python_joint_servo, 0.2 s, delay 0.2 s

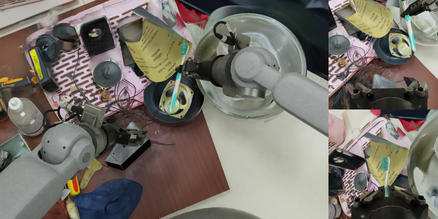R joints -32 46 -20 82 118 -24 32, 545 -185 145, 46 35 -82, -34 -78 -53, 8. L joints 13 -58 55 -81 -74 37 -8, 460 -22 118, 21 -45 -87, -68 -70 20, 88. Camera 146 8 1365, 25 -10 -96, -36 -93 0
right.servo_j([-0.565, 0.805, -0.355, 1.434, 2.056, -0.414, 0.564])
right.gripper.move(0.008)
left.servo_j([0.233, -1.017, 0.963, -1.413, -1.293, 0.648, -0.132])
left.gripper.move(0.088)

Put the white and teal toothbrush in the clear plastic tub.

right.servo_j([-0.507, 0.770, -0.385, 1.519, 2.014, -0.404, 0.801])
right.gripper.move(0.001)
left.servo_j([0.111, -1.031, 1.161, -1.452, -1.341, 0.724, -0.228])
